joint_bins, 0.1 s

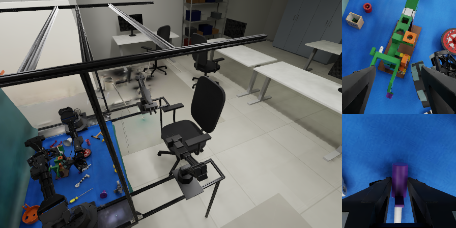R joints 7 45 -21 -17 62 75, -13 79 18, 25 11 -96, 47 -88 3, 15. L joints 14 -34 30 0 40 1, 82 137 330, 18 -72 -67, -97 -24 0, 47. Camera -346 1033 1182, -32 -70 -63, -91 42 0

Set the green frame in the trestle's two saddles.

128 126 126 129 135 126 2 128 128 128 128 128 128 184
